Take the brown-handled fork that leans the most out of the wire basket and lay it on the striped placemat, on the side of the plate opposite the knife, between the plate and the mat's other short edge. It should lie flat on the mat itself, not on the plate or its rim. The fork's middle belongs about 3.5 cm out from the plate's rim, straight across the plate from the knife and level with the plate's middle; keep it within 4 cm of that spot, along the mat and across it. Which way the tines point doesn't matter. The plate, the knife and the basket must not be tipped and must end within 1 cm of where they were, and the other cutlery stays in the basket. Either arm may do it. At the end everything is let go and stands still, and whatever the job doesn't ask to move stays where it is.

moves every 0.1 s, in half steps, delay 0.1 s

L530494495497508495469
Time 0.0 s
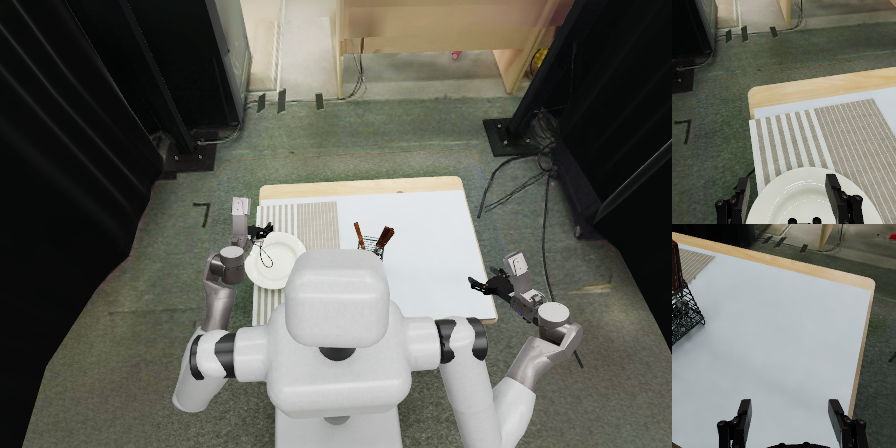C560 R605772371463559572590502544070e582746259 L437772414510558581599497490071e412760288

L559486490494514491469
L574476491495518489480
L574476491495518489500e495500530
L572478491493518489500e491498533
L566478492494518491500
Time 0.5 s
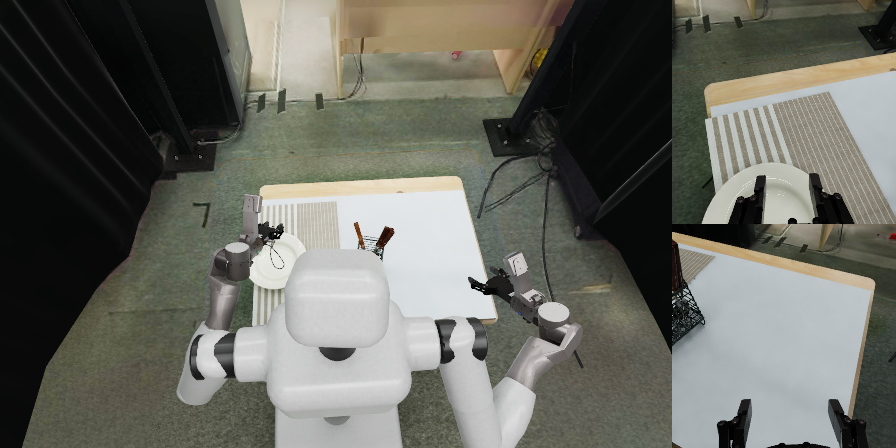C560 R605772371463559572590502544070e582746259 L454769410528562573596486476040e413761293

L568478492493518489500
L570480492493518489500
L564484493494518491500
L567486494494518491500
L567488494493520489500
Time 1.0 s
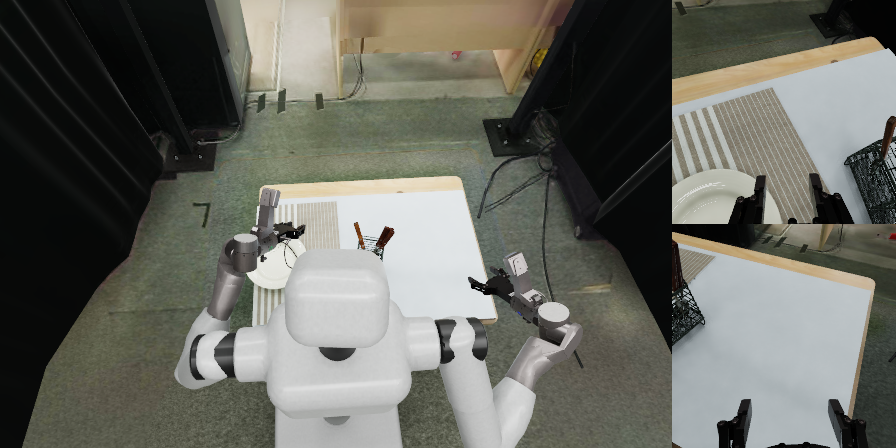C560 R605772371463559572590502544070e582746259 L472764407546562563588473461040e410759303

L563490495493520489500e482484545
L563492495491520490500e483480547
L565494497491522490500
L550496502494516491500
L546500501491516490500
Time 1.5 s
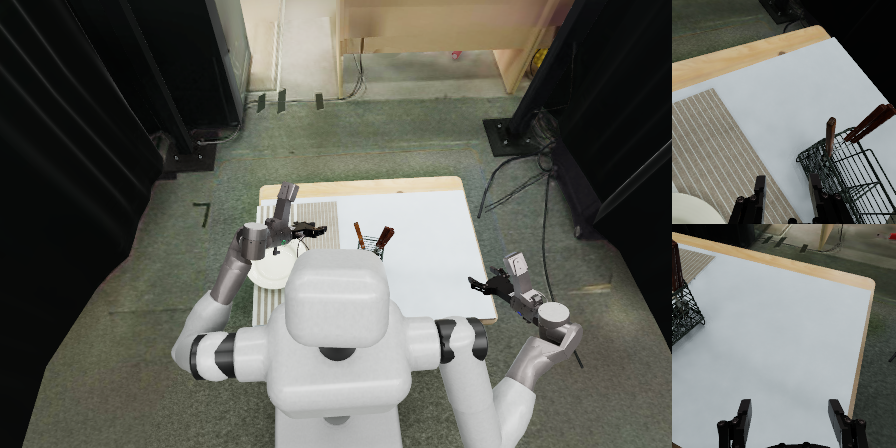C560 R605772371463559572590502544070e582746259 L488762406563561549577462449040e407755313

L547502499491518488500e469466542
L540502503494516491500e459460543
L520506506498512499500
L519506504497510495500
L517508504495510495500e477470524
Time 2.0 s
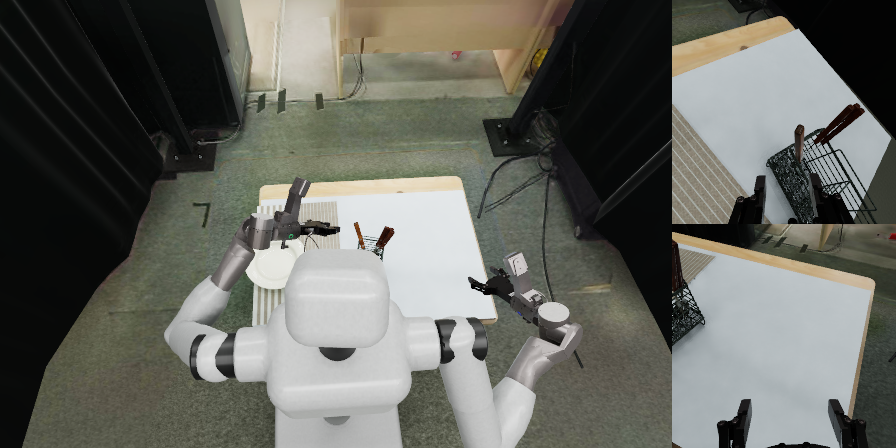C560 R605772371463559572590502544070e582746259 L498762405573558537567453442040e404750321

L514508505495508495500e472464527
L508506506498506499500
L511508504497508497500
L513506503497508495500e485472522
L514506505497506497500e481468525
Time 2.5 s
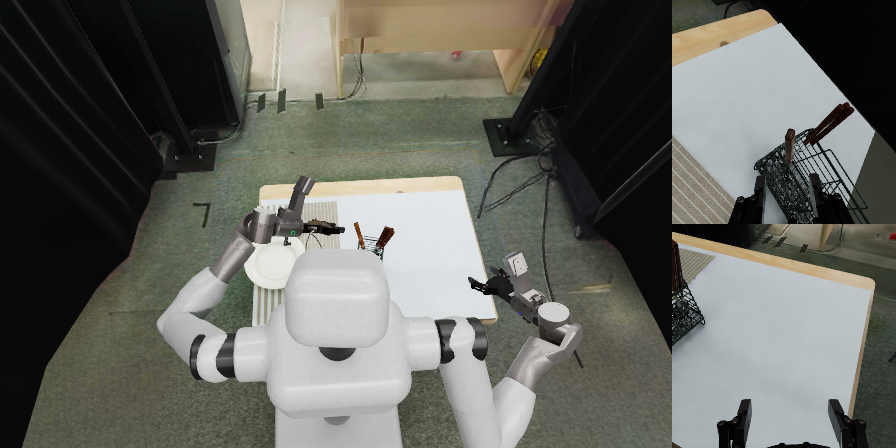C560 R605772371463559572590502544070e582746259 L502764405579554528558446439040e400745326

L503506505
hold
hold
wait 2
L522514507
L542526513502500500500
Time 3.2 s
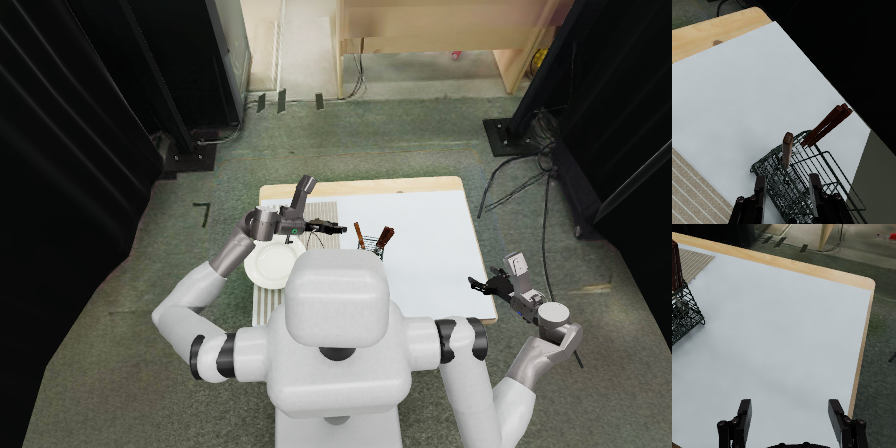C560 R605772371463559572590502544070e582746259 L504766407579555527558447439040e399742329

L548528511502502500500
L528516506e509494519
L522512505e504490518
L520514507
L522516507
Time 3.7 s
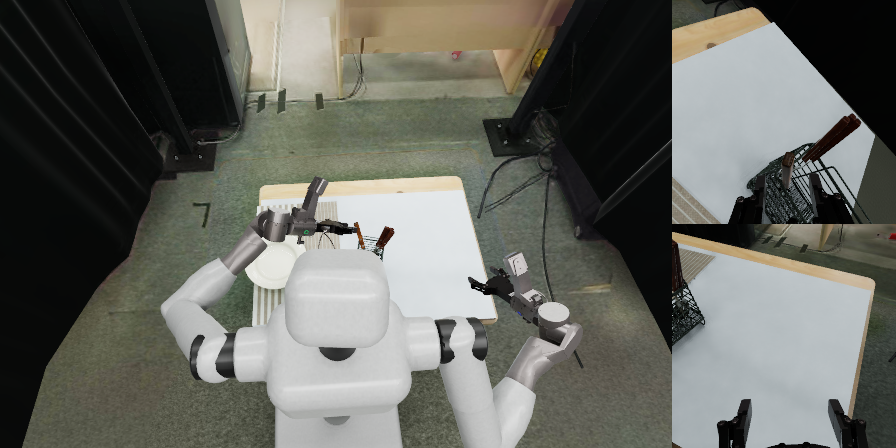C560 R605772371463559572590502544070e582746259 L512771409579554527557447438040e403742333

L518512506
L514510505
L514508505
L515508505502500501500
L515506505
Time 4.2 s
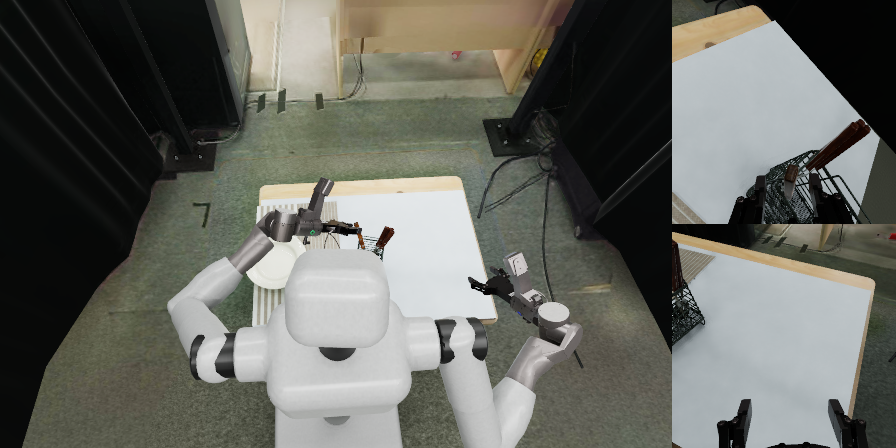C560 R605772371463559572590502544070e582746259 L515773410579555528558448437040e406743335

L513506503e504496509
L507504504500500500460e500494508
L502504501500500500460
L500502500500500500474
L500500500500500500490
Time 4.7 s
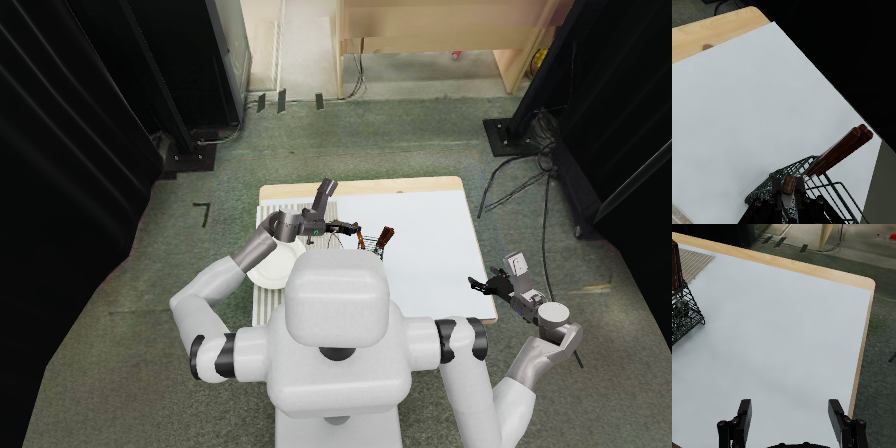C560 R605772371463559572590502544070e582746259 L517774411579554528558448437011e407743336

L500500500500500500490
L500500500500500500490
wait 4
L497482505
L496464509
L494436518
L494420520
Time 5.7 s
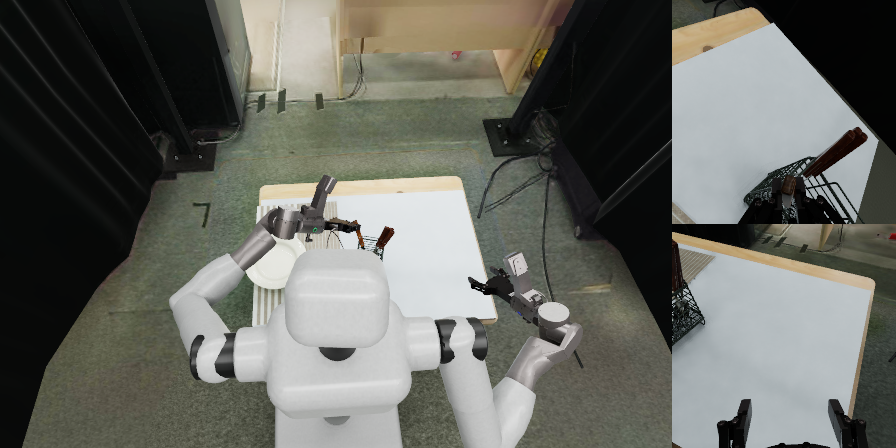C560 R605772371463559572590502544070e582746259 L516770412579555527558447438011e407741338

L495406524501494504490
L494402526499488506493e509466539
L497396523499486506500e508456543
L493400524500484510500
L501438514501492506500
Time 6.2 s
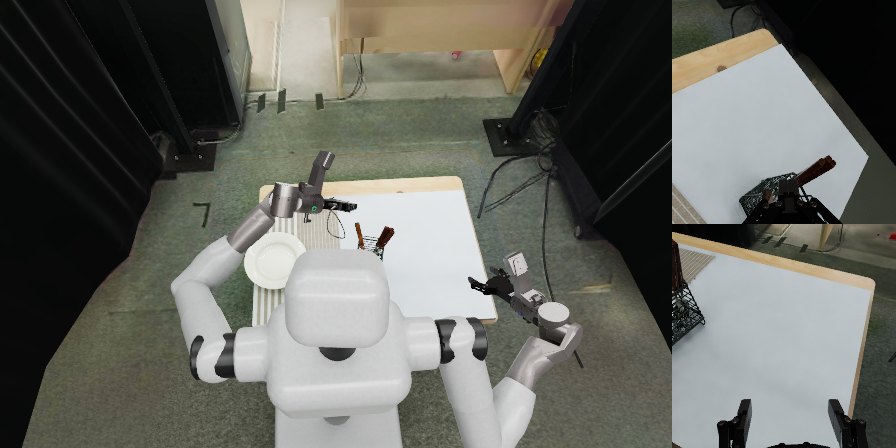C560 R605772371463559572590502544070e582746259 L514747418572561533567449447000e409735345

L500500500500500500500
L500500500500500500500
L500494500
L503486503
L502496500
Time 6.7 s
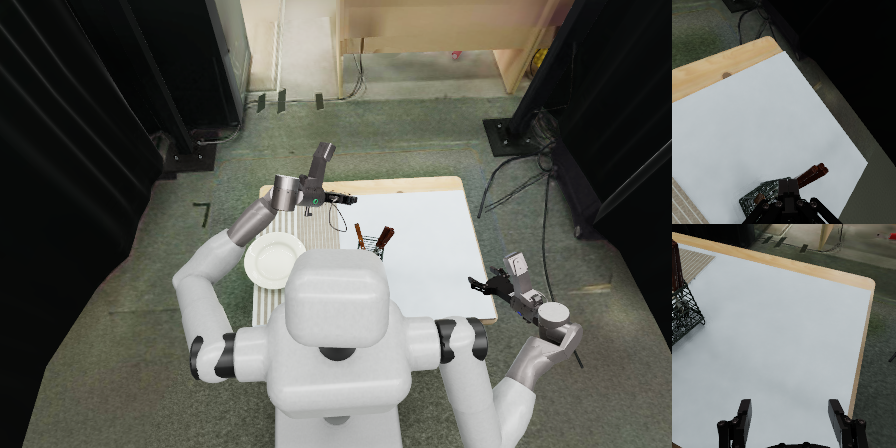C560 R605772371463559572590502544070e582746259 L514744418572561534568449447000e409733347

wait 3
L485520489500506498539
L470544478499510494539
L461556476495508495530
L465556473495510495510e447490467
L469550474497512495500e446478474
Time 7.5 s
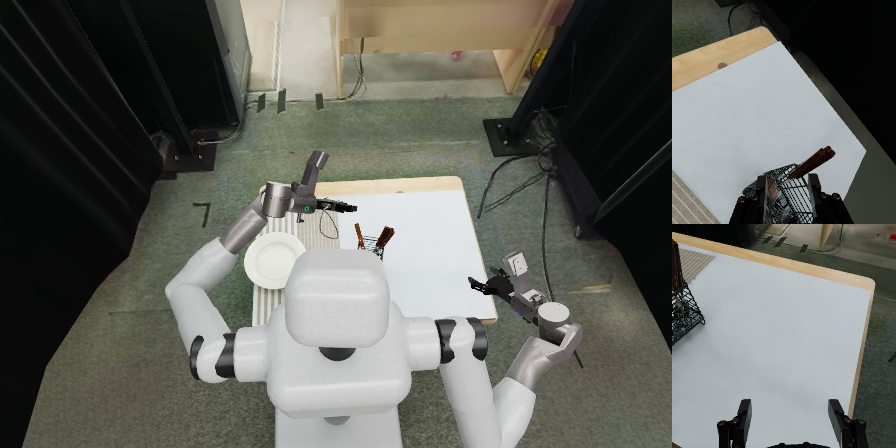C560 R605772371463559572590502544070e582746259 L509751414576558528562446443038e405735342

L468550479498510499500
L476538485498508499500
L485536487495508497500
L491532490495508497500e483482498
L494528491497508497500e484478502
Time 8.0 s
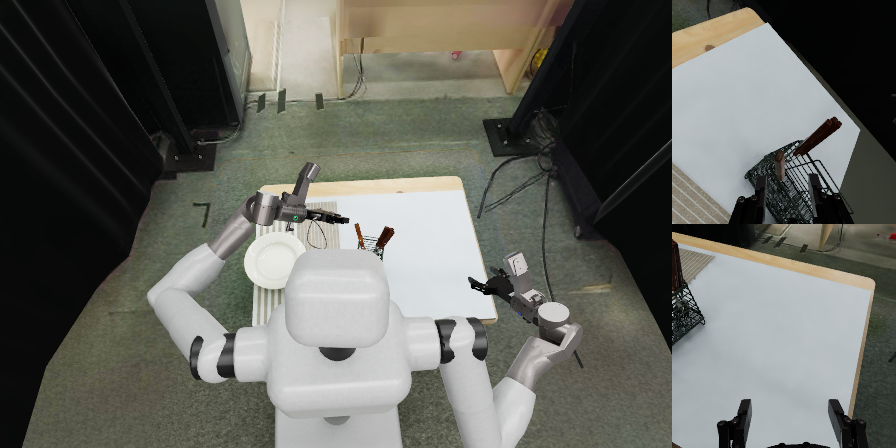C560 R605772371463559572590502544070e582746259 L505760409581555519553442438039e397732338

L491522496500506498500
L493520498498506499500
L495518497498506499500
L495516497498506499500
L497516497497506497500
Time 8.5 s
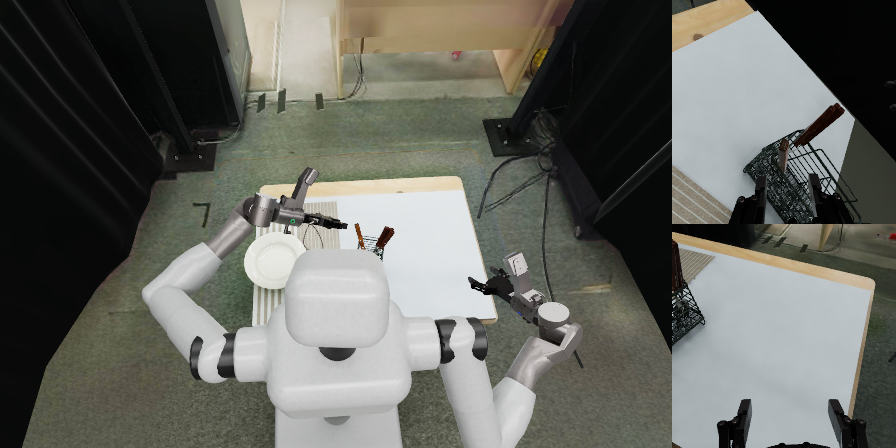C560 R605772371463559572590502544070e582746259 L504765408583553514548441435039e395729338

L498510499e495488503
L498506500e495488503
L496502501
hold
hold
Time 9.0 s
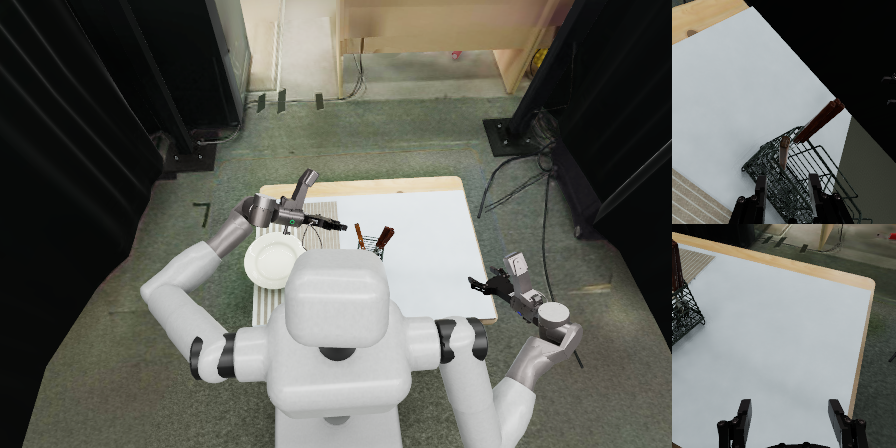C560 R605772371463559572590502544070e582746259 L504766408584553512547440435039e396728339

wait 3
L521516503502500501500
L538528505505500503500
L546532501505500503500
L527522500
L521518501
L522520505
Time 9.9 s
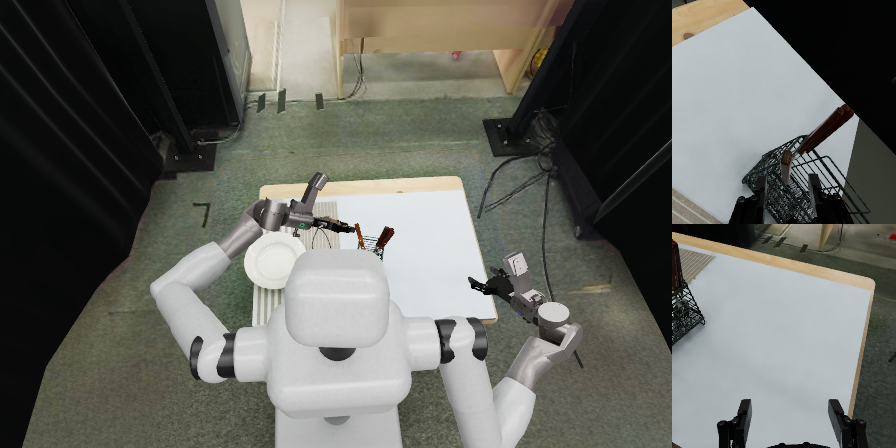C560 R605772371463559572590502544070e582746259 L511771410583553514548443433039e400731341

L523520501
L518516500
L515514501
L515512501
L515512501
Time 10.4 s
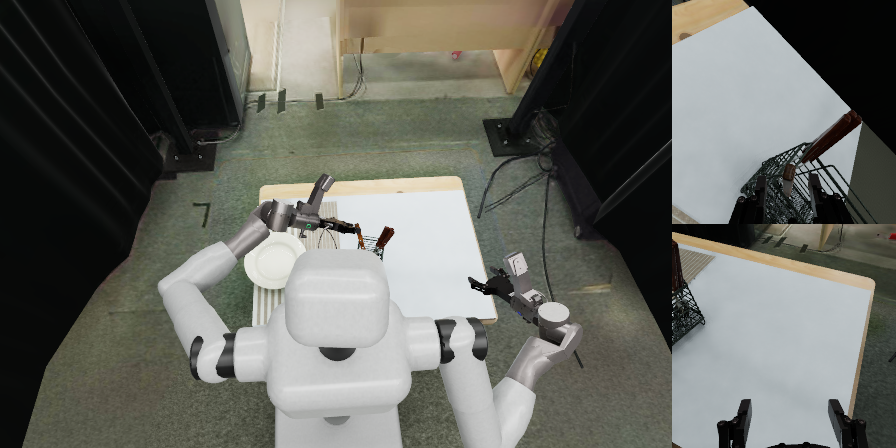C560 R605772371463559572590502544070e582746259 L515774410583553514548443434039e403733343

L515512501
L513512501500500502500
L506508501500500502461
L502504500500500502461
L500504500500500502475
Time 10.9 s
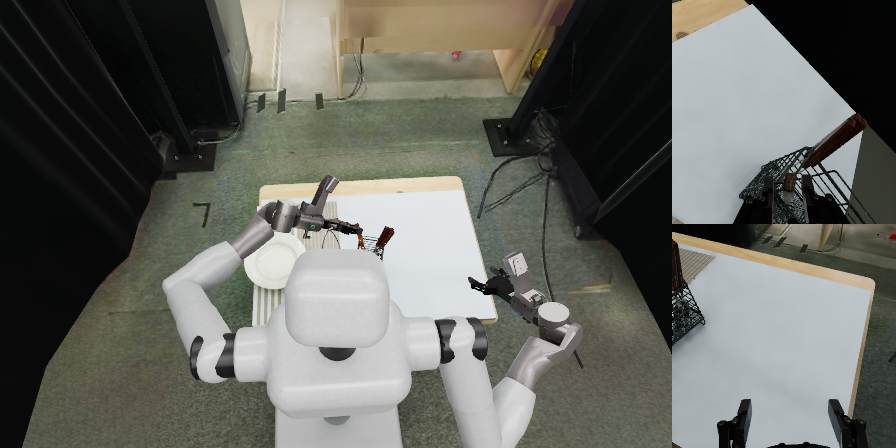C560 R605772371463559572590502544070e582746259 L517775410583554514548443433018e405733344

L500504500500500502490
L500504500500500502490
L500502500500500500490
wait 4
L499484504
L496466511
L496436519
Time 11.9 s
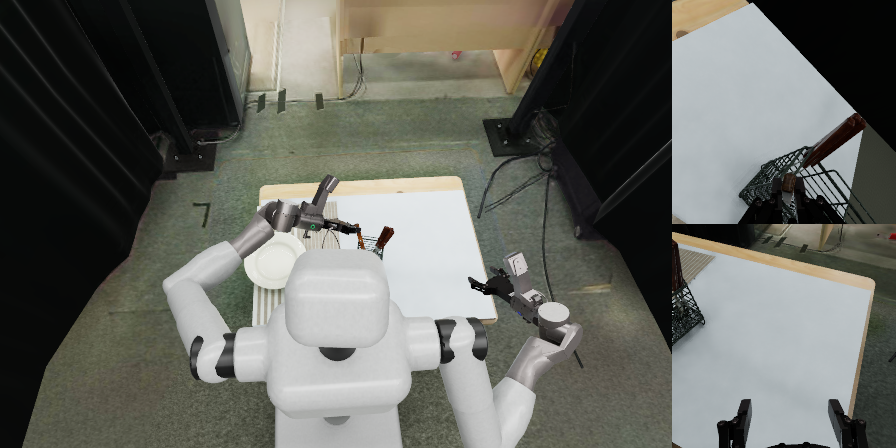C560 R605772371463559572590502544070e582746259 L517774411583555513549443434011e405732345

L497414523
L500400525500494502490
L500398525499488506490
L505392519499488506490
L503392520500486508490
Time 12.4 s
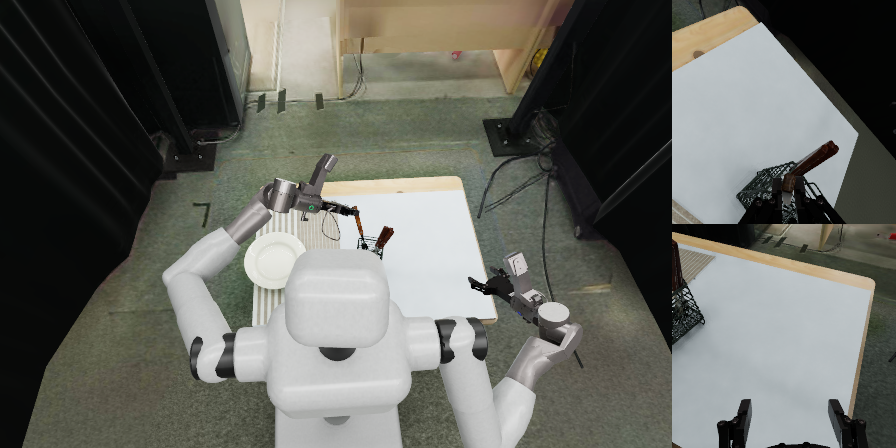C560 R605772371463559572590502544070e582746259 L515753417578560518557444440011e406727349

L505430513503492503490e499456523
L507468502e492472510
L499496496
L501492498
L503492497
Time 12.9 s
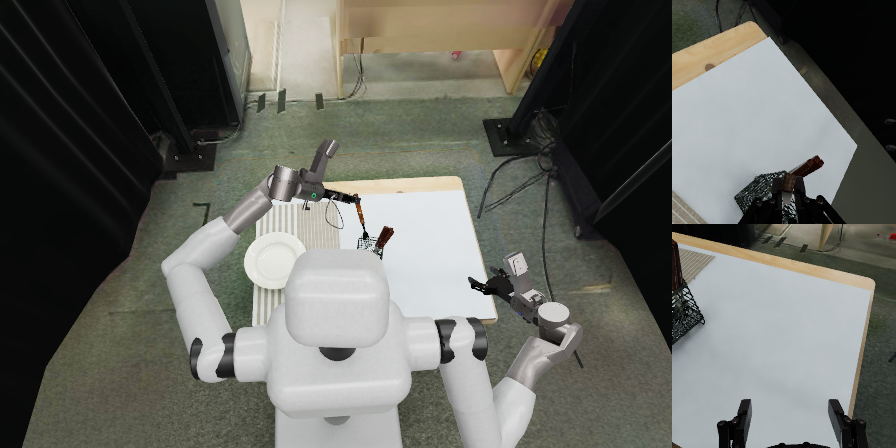C560 R605772371463559572590502544070e582746259 L515746419576561522561446442011e407722352

L503492497
L503494497
L501496498
hold
hold
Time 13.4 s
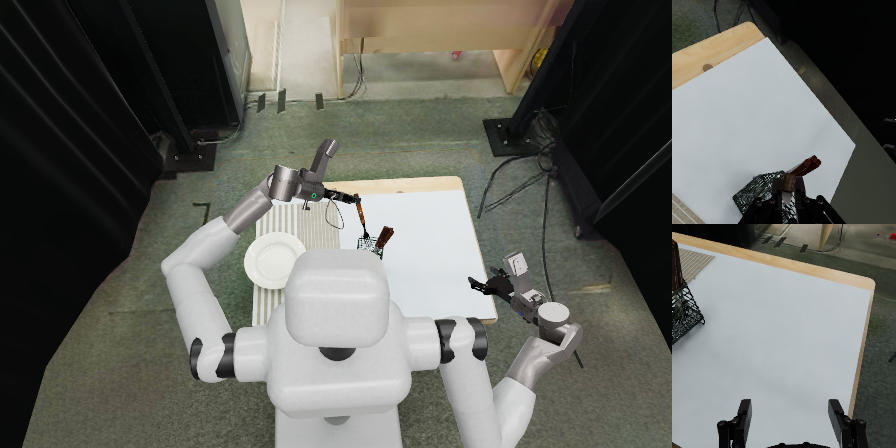C560 R605772371463559572590502544070e582746259 L515745418576561522560446441011e406722351

hold
L471502509493490496490
L442508516486478491490
L443514520488478495490
L447520513486480493490
L442524514483476490490e462500468
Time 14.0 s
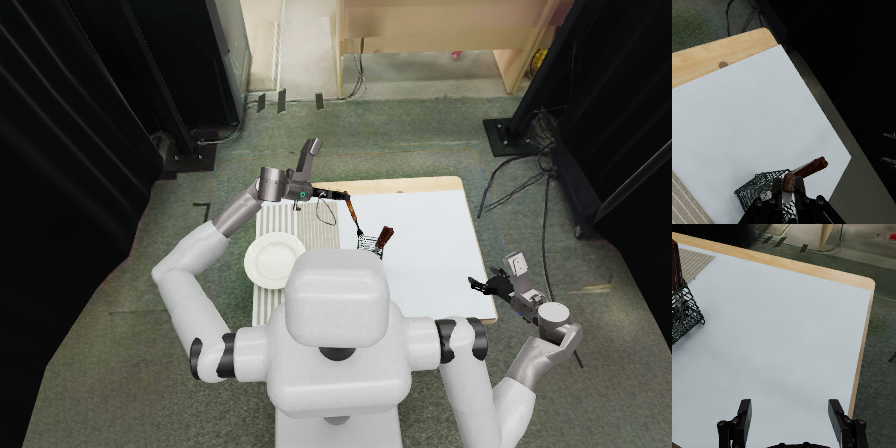C560 R605772371463559572590502544070e582746259 L506745421578557526563436455011e400723347

L446526515486480495490e467498475
L447532511486482495490
L442534514484476492490
L447532513486480495490
L451532512486480495490
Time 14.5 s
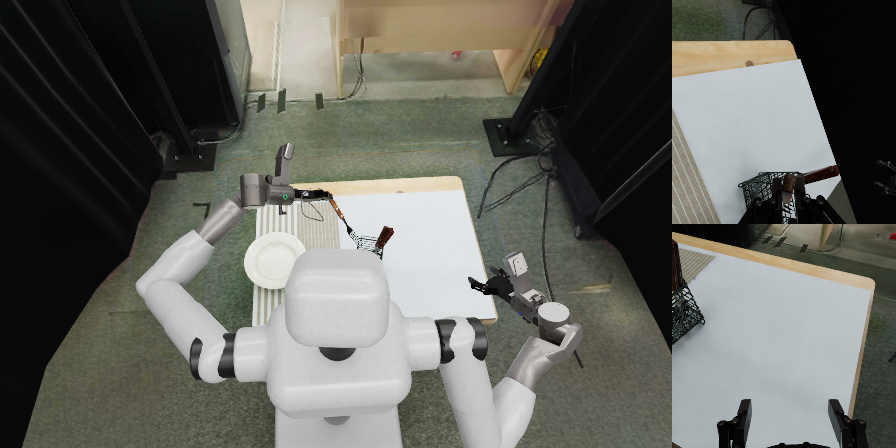C560 R605772371463559572590502544070e582746259 L493751425576556534564428475011e394724340

L446536513484476492490
L451536512486480495490e491522471
L451538512486480493490e493526473
L446540513483476490490
L449538510486480493490
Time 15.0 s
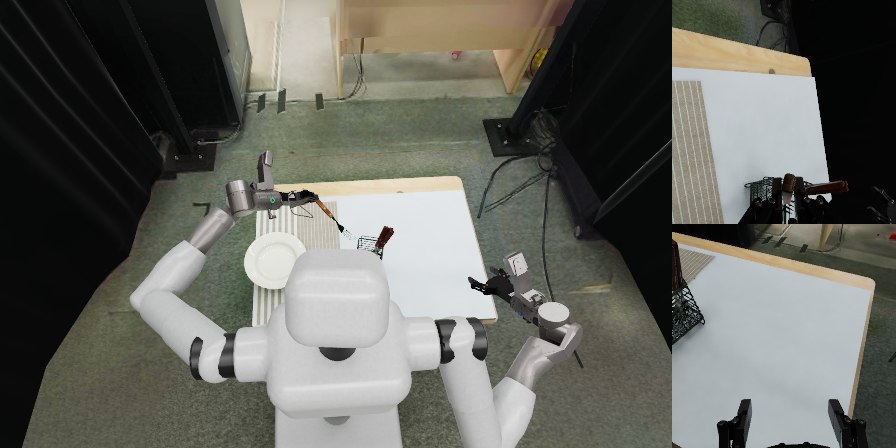C560 R605772371463559572590502544070e582746259 L482757428574554541561421495011e391727334

L451540510486480495490
L446544513484476492490e500528473
L453540511486480493490e505532476
L457540510484478492490
L451544512481476490490
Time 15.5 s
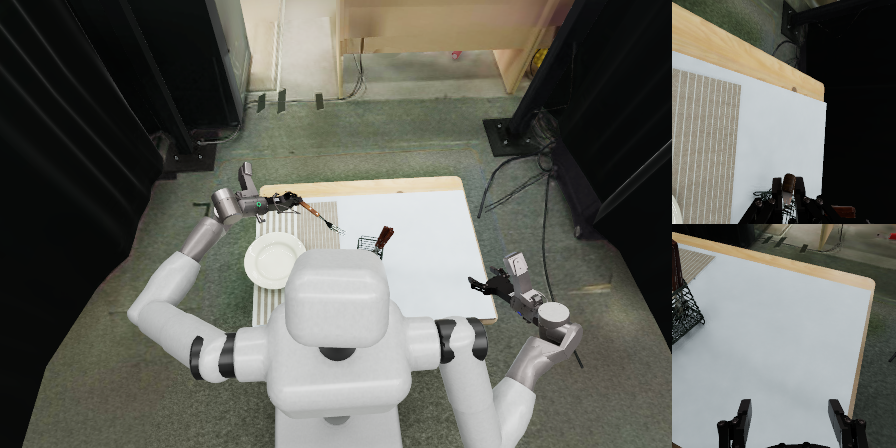C560 R605772371463559572590502544070e582746259 L470766431569554548554417516011e389732328

L455542509486482495490
L452544507486480495490e513534478
L449548510483476490490e521544476
L459544508486480491490
L459544508484480492490
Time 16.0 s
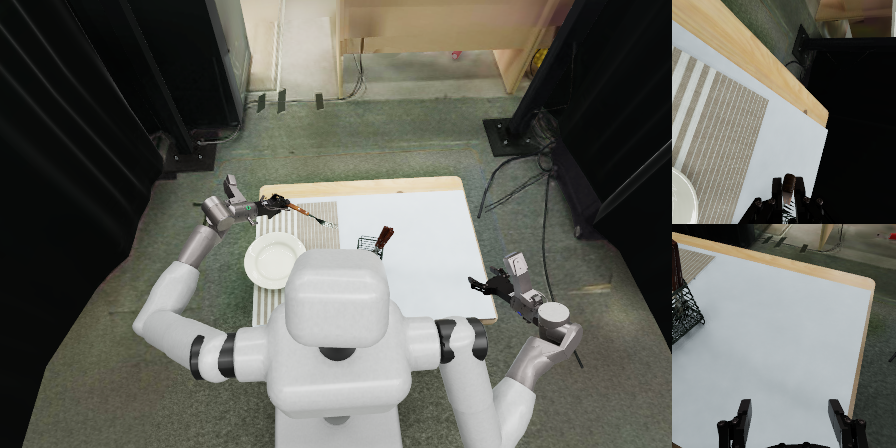C560 R605772371463559572590502544070e582746259 L457776435563556554541417537011e392738323

L453548509481476490490
L458546506484480494490e530538487
L462546505486480493490e538548487
L461548509485476487490
L462546505486480491490
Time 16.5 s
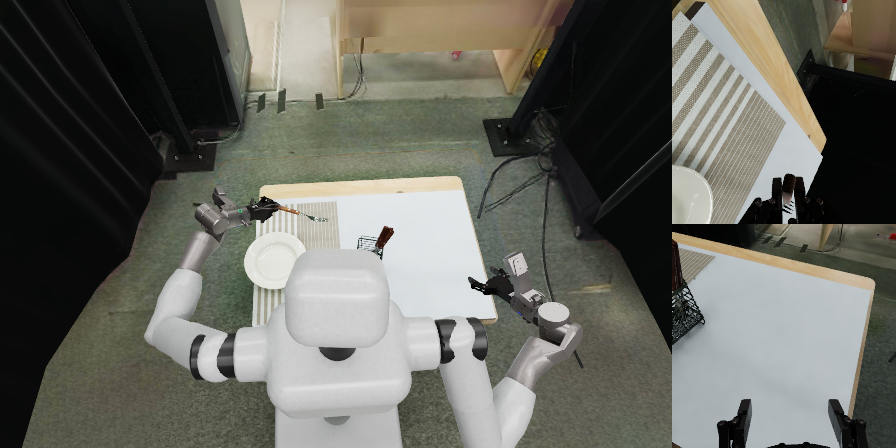C560 R605772371463559572590502544070e582746259 L446786438557558558525420554011e397745321

L462548505484480494490e532528496
L457556508481476490490e543536500
L468546505485480489490
L466548504486480491490
L465554506484478492490
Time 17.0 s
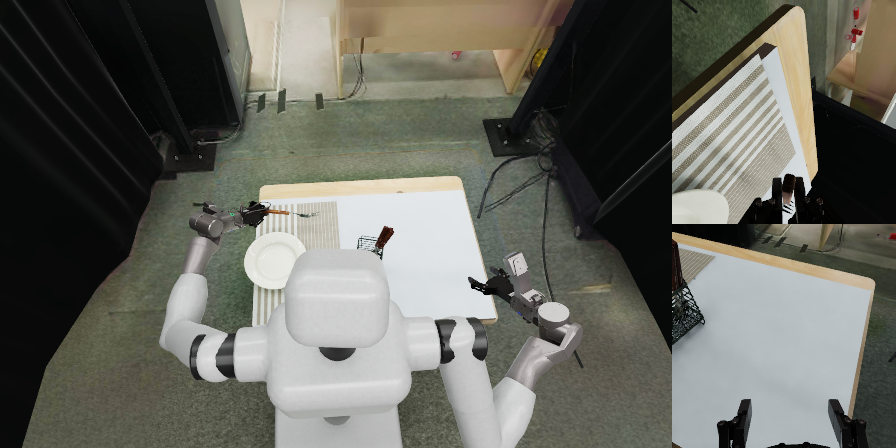C560 R605772371463559572590502544070e582746259 L437796440551561561509426567011e403750321

L468548505486482491491e545526508
L482540504493492496490e550526511
L492536502497496495490
L493540498
L494530499
